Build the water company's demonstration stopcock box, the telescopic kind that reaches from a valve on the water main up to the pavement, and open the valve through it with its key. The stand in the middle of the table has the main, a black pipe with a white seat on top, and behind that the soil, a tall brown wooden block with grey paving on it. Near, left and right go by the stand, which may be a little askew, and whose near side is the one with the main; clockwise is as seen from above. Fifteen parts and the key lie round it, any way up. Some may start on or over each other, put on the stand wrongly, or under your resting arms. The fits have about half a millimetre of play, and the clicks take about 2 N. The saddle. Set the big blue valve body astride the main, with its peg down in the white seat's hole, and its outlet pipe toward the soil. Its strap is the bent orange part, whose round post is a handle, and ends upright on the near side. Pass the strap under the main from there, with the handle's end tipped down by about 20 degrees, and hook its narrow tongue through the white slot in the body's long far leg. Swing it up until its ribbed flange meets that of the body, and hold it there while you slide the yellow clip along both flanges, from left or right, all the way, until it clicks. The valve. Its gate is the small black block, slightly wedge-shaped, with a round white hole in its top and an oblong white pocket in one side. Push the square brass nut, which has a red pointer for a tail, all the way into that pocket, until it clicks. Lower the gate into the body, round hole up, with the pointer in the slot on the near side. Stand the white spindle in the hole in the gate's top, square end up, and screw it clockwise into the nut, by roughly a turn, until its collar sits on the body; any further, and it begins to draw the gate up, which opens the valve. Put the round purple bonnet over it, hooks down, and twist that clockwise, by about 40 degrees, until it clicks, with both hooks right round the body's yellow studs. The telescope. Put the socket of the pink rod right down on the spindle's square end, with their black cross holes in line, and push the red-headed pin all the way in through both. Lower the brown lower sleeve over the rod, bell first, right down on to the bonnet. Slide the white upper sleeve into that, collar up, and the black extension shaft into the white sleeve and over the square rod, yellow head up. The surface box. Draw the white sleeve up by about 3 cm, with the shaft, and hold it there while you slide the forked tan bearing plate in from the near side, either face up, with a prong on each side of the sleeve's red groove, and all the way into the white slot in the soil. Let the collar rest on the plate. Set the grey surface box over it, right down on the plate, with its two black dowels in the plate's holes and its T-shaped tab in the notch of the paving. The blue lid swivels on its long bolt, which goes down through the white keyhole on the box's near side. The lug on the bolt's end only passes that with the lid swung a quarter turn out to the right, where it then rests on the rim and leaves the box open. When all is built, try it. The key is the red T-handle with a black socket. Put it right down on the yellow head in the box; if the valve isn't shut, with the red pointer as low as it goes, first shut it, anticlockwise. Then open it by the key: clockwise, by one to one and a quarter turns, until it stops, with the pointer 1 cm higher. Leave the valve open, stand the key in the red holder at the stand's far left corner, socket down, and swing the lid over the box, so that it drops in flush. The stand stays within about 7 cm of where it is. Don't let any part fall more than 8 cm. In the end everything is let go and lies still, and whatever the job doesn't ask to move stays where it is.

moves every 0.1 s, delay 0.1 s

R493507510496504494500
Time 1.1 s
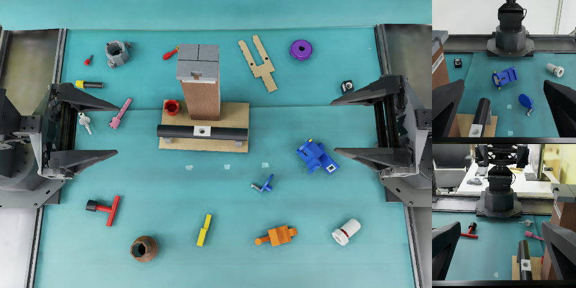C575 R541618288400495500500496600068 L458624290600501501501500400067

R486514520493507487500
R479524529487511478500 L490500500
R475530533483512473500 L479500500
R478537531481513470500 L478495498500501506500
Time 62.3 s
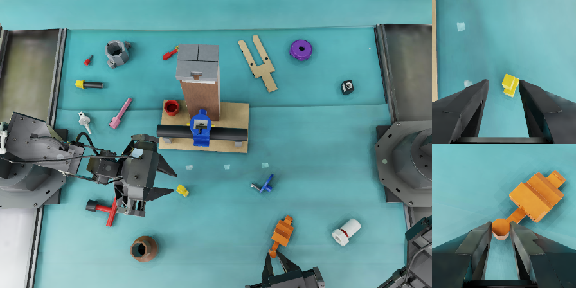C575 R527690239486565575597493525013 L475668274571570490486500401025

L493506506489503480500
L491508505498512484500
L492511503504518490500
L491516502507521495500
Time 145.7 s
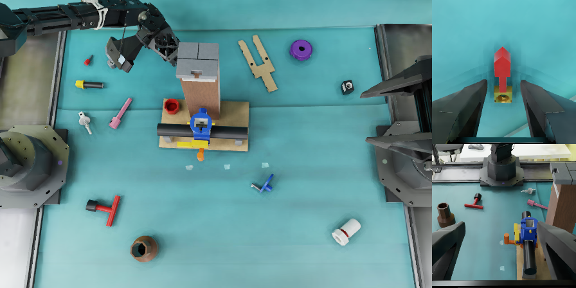C575 R549609289402518501501501600060 L468695367520597515440500580028

L499512498
L500500500500500500500
L500500500
hold
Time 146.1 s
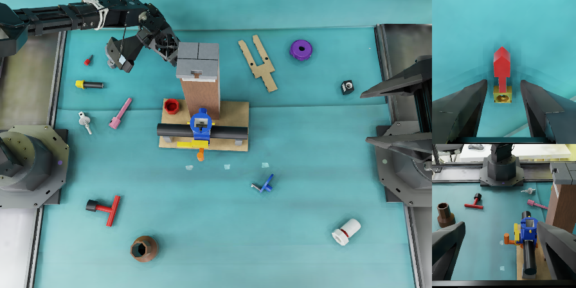C575 R549609289402518501501501600060 L468695368520597515440500580028

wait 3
L501500500500500500472
L500500499500500500472
L500501499500500500485
hold
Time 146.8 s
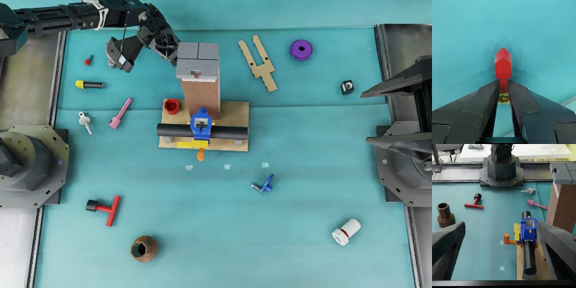C575 R549609289402518501501501600060 L468695368520597515440500580005

hold
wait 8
R491501496489501493489 L498489495500502501496
R481503493479503487489 L496478490500504503496
R472504488472506482482 L488476467503517508496
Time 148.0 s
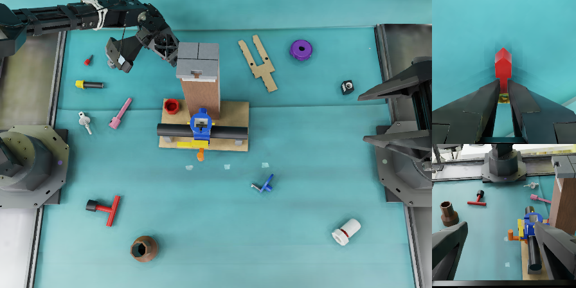C575 R547610288403523500503510599053 L467694367519597515441500581005

R469506487470509479487 L482479446505528513496
R467507486471513478482 L479484434506537516496
R467507487472516478487 L478486434507540517496
R468508486474520479493 L477488440509541518496
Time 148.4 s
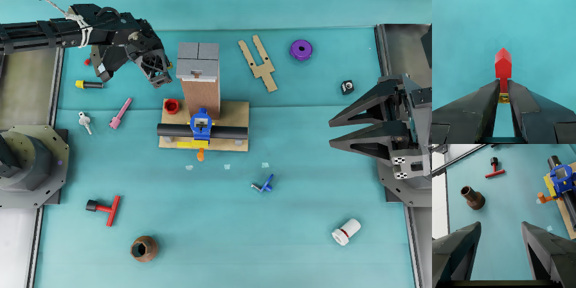C575 R537614283412548499524545586030 L461687348510598515471488595005

R468509488475524480500 L478489445510541517496
R468510487478527482500 L481489451511542516496
R467511489481529484500 L482489456511542516496
R468512488484532486500 L485488460512542515496
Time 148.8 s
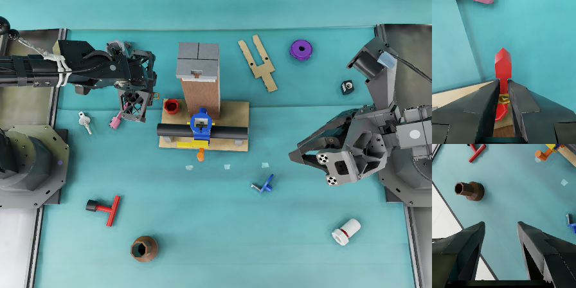C575 R525620278429570505561558554026 L455682329501597524524476594005

R469513489486534488500 L487489463513542515496
R469513489488536490500 L491489466514542514496
R469514490490538492500 L493489469516542514496
R470515490493539495500 L497488472517541513496
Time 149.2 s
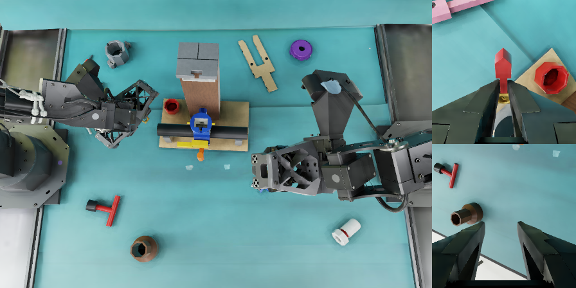C575 R513628274448584519586551508026 L451678315502592539570471566005

R471515490495540497500 L500487473518541513496
R472515490498540501500 L505486475520540513496
R472515491499540503500 L507486477521540513496
R478511493500533504500 L514485477523539512496
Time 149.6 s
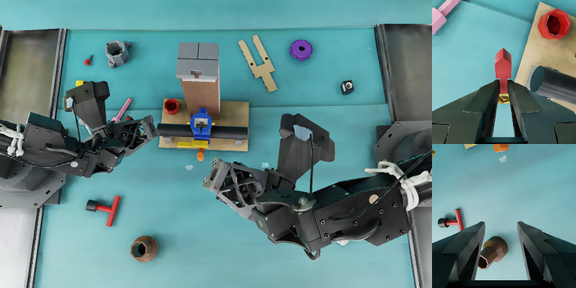C575 R502638269467588535579546460026 L452673304513583554595474518005

R483506495501526505500 L517484478525537511496
R491497498501515504500 L524483477528536512496
R497491500501506503500 L531482475531535512496
R501486502501501503500 L540479472533532510496
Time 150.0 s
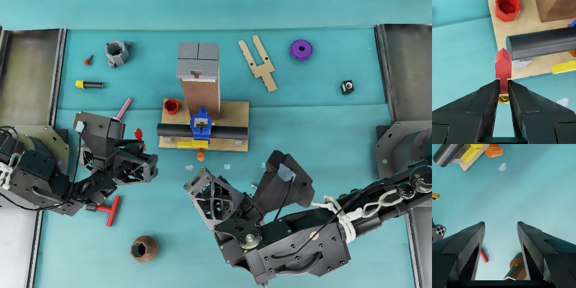C575 R496645267477587544564548440026 L457667296530569566594489468005

R502485502 L547476469534531508496
R502486503 L554475466537528508496
R502486502 L559475464539525506496
R502487502 L558477463537520504496
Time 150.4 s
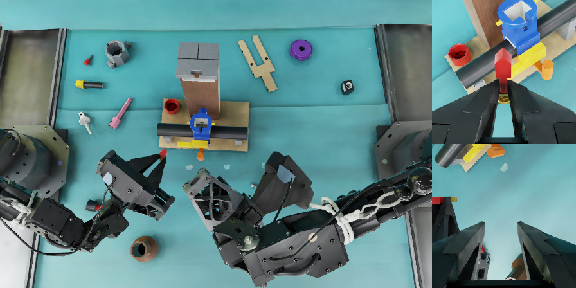C575 R496645267477586545564549440026 L473660286550545574576519437005

R502488501 L554480465534516502496
R501491501 L545486474526511501496
R500494501 L537490482519506499496
R500497500 L523494490511503499496
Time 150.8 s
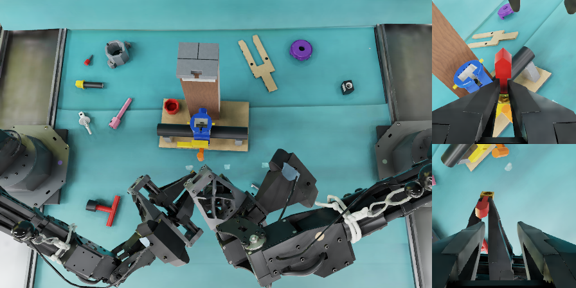C575 R496642267475586545563550440026 L489654275563520575562545436005

L512496496506501499496
L506497500503500499496
L505497501
L505497501
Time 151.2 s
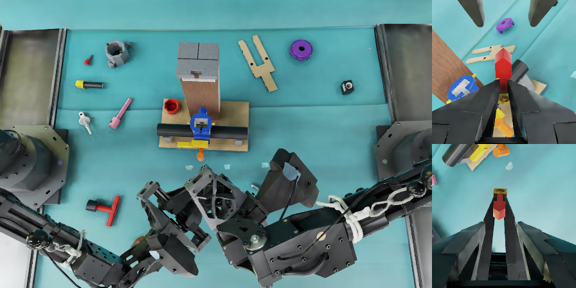C575 R496641267475586545563550440026 L492654273565515575561549437005

L504498501
L503498501
L502499500
hold
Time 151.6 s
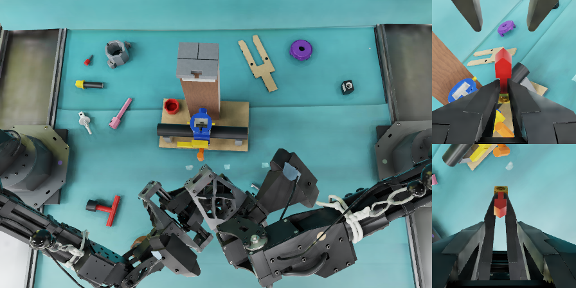C575 R496641267475586545562550440026 L493653274564514575561549438005

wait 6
R499509506499501499500
R497517511
R497520513499502499500
R497520514
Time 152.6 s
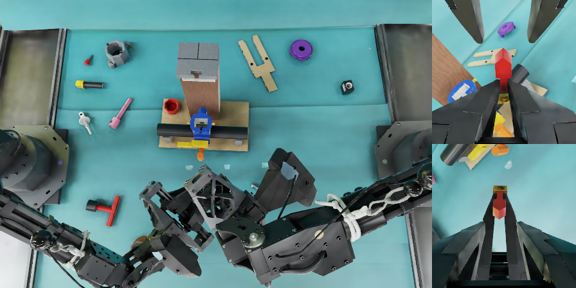C575 R496643268474586544562550440026 L494653274565514575561549438005

R498517512
R498518510499501498500
R499516508
R499515508
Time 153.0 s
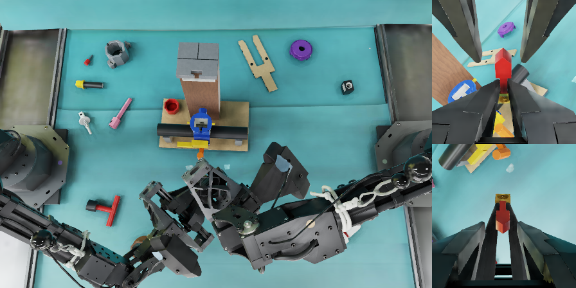C575 R494647271474586543561549438026 L494653274565514575561549438005

R500511504500501499500
R500508500
R501507500
R500507501
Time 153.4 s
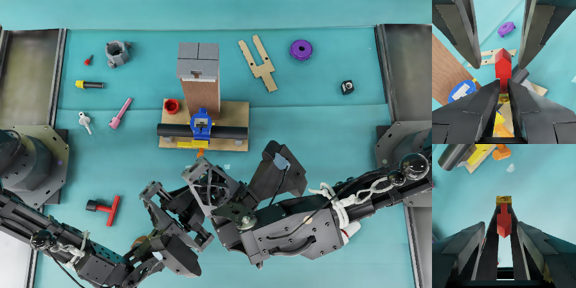C575 R494648271474586543560549437026 L494653274565514575561549438005

R500507502
R500507501
R500507502
R500507501
R500506502
R501506501
R501503500
R501503501
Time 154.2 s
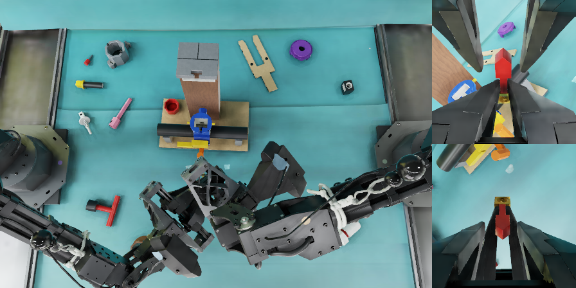C575 R494648271474587543561549438026 L494653274565514575561549438005

R501502501
R500501501
hold
hold
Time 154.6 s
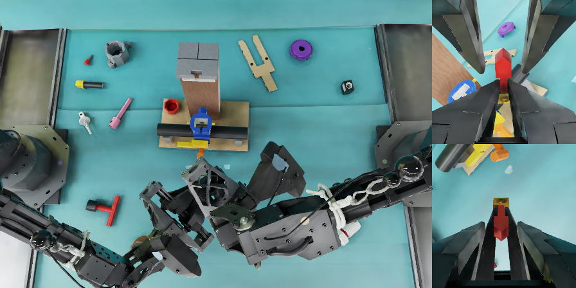C575 R494649271475587543561549438026 L494653274565514575561549438005

hold
hold
R500500501501499500474
R500500500500500500474
R500500500500500500488
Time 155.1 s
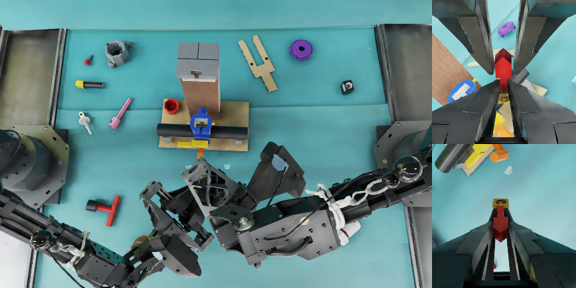C575 R494649271475587543561549438012 L494653274565514575561549438005

R500500500500500500490
R500500500500500500490
R500500500500500500490
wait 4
R500500500500500500514
R500500499500500500514
R500500500500500500511
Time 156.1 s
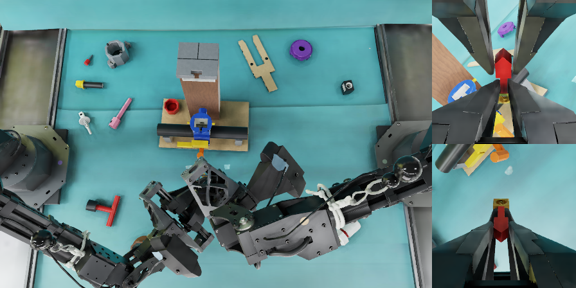C575 R494649271475586543561549438017 L494653274565514575561549438005

hold
hold
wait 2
R504487494
R507476488
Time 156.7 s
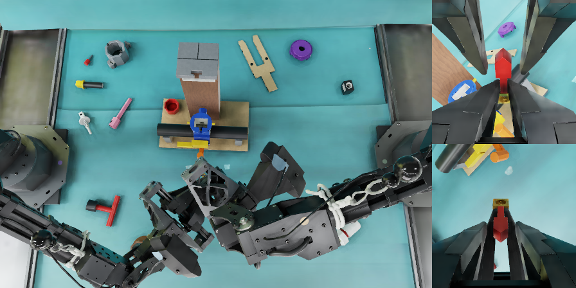C575 R494649271475587544561549438023 L494653274564514575561549438005

R516475501500492501500
R523477516500484503500
R530490537500478506509
R534502553500476508509
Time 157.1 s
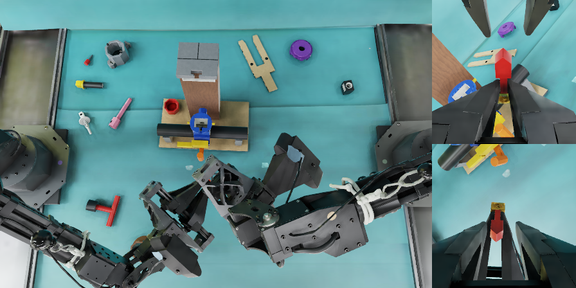C575 R500644273470586541569549446025 L494653274564514575561549438005

R537512560502475511513
R539516559503476514508
R541519555505478517512
R542521553506480518509
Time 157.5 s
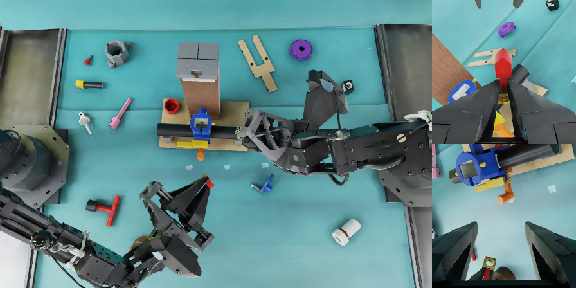C575 R514648294448580530574560469041 L494653274564514575561549438005

R542520550509484519505
R542520549511488520500
R542521544514491518500
R543521542516494518500
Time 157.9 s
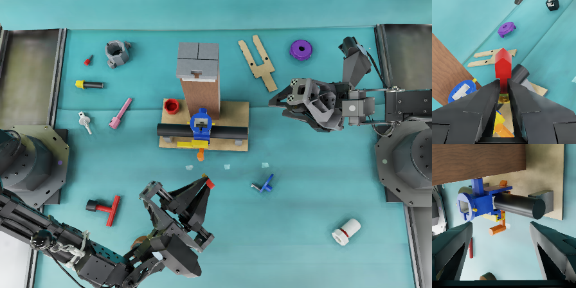C575 R529655313426562527562578491047 L494653274564514575561549438005

R545522539523493510500
R545522536530491503500
R542522529533488493500
R538521524533486486500
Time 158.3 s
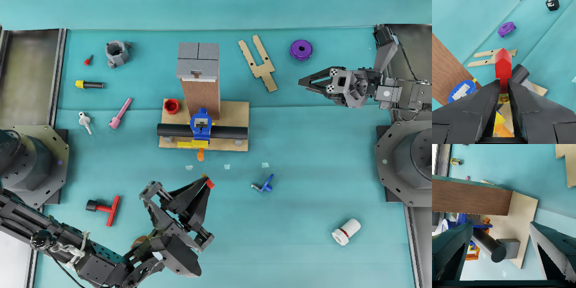C575 R545661328418544536553582523047 L494653274564514575561549438005

R537523520532483481500
R537524518531482479500
R539524517527479478500
R540525514524477477500
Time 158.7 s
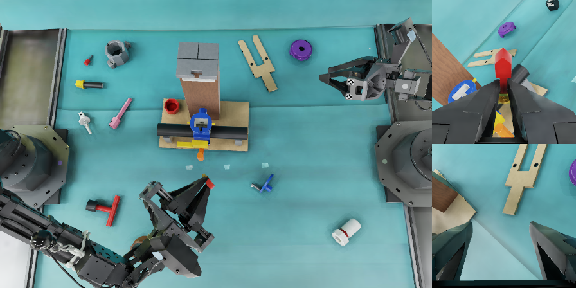C575 R559668336420547538559550564047 L494653274564514575561549438005

R540524512520473479500
R538521512517469480500
R537519509512465483500
R535518505510462485500
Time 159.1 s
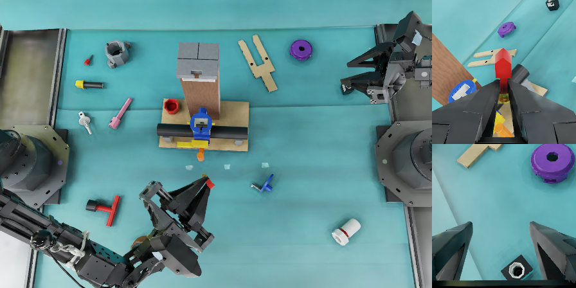C575 R573676340424560524540514590047 L494653274564514575561549438005

R533516501507461489500
R531515499505460491500
R518514497502471494500
R506515497501482497500
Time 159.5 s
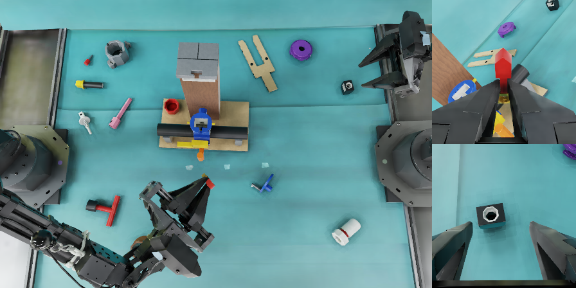C575 R585682341429570496496501600047 L494653274564514575561549438005

R498509498499491499500
R496504499499496501500
R497501500
R497500501
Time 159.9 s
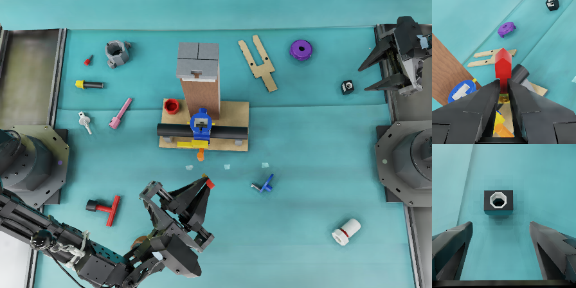C575 R586685340432572488484501599047 L494653274565514575561549438005

R497500501
R497500502
R497499501
hold
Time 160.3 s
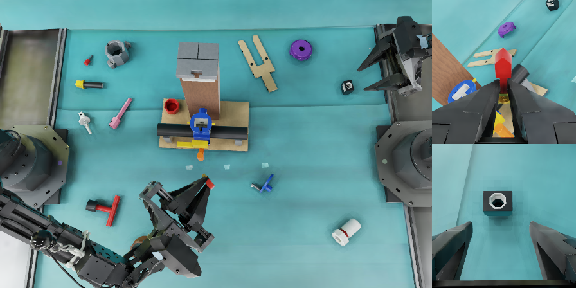C575 R586685340431572488484501599047 L494653274565514575561549438005

hold
hold
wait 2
R495505495
R491510490
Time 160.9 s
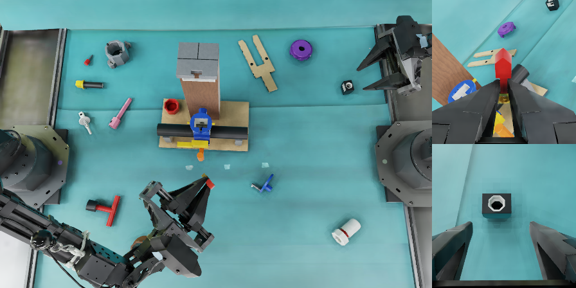C575 R585685340431571488484501599047 L494653274565514575561549438005

R488515488
R487516490
R488515492
R490513493
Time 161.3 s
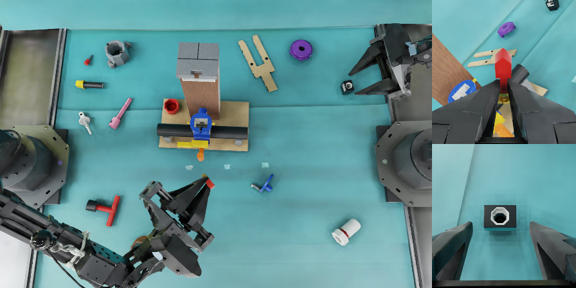C575 R581689338431571488483500599047 L494653274565514575561549438005

R494509494
R496507494
R499504497
R502503499
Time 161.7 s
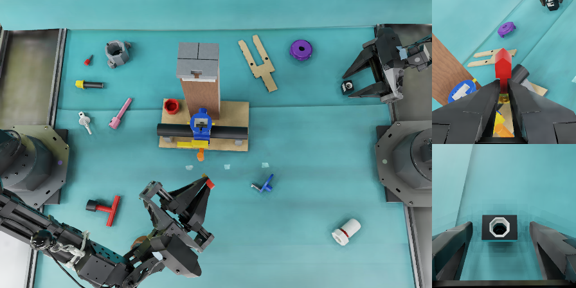C575 R578691338431571488483500599047 L494653274565514575561549438005

R502502498
R502501499
hold
R502501499
hold
R501501498
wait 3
R501500499500501499460
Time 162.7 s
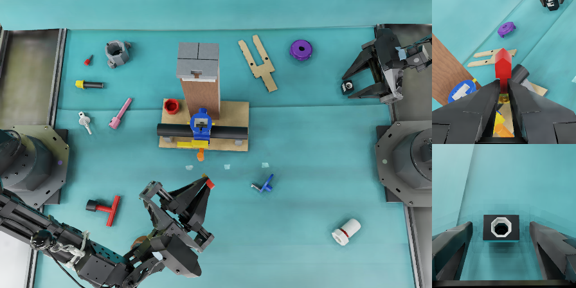C575 R578692338431571487483501599047 L494653274565514575561549438005

R501500500500501499460
R501500499500501500467
R501500499500500500475
R500500499500500500475
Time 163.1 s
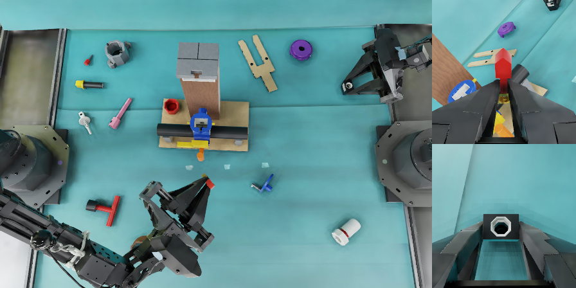C575 R579692338431571488483501599027 L494653274565514575561549438005

R500500499500500500475
hold
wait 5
R496488497 L498498488504509507496
R493478495500499500490 L496497477507518515496
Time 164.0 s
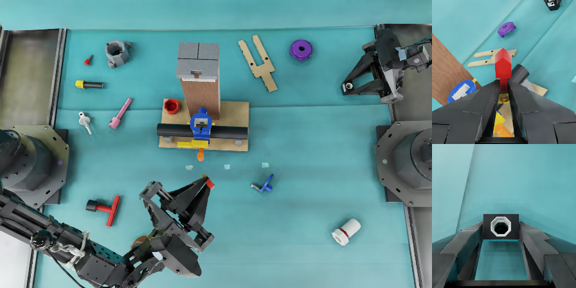C575 R579692338431572488484501599027 L494653273565514575560551438005

R473473480499493502490 L493493468510526522496
R455475467498488504490 L491491466511530524496
R442476457497485505490 L491492469512532525496
R440476455497485505490 L490493472511532525496
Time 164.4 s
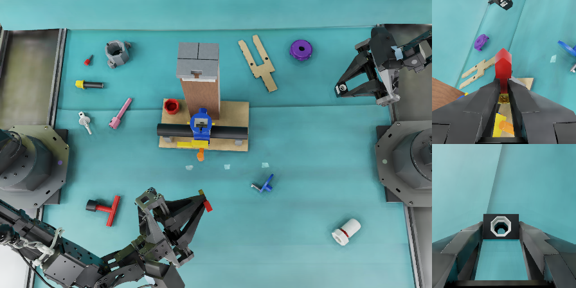C575 R569683331430569482477502597027 L492652263580526555522572434005

R440476454497485505490 L490495476510530524496
R441476455497486505490 L489495479509528523496
R439474458498486506490 L490496483508525521496
R437472459498486506490 L491497488506521519496
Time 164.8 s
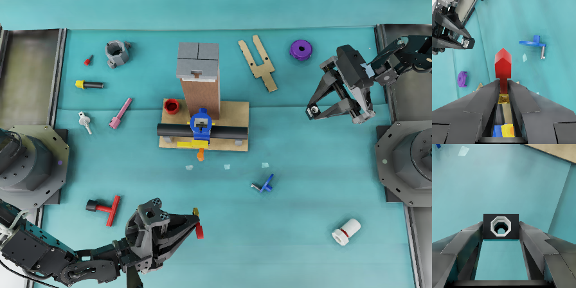C575 R548676314432565466459505591027 L489650253585545528474581448005

R436471458498486506490 L493497492505518517496
R436472459498486506490 L495496492504517516496
R436473458498486506490 L497492492503516514496
R436472457497487507490 L497491492502515513496
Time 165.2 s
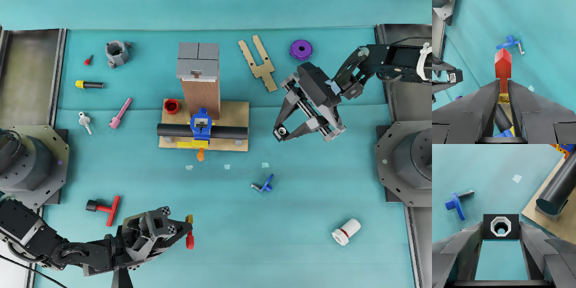C575 R528667298435559453444505583027 L485651250577562514444577469005

R436471457497487507490 L497491492502515513496
R436471457497487506490 L497491492502515514496
R441472459498488506490 L497491494502515515496
R448474461498488506490 L497491496503516515496
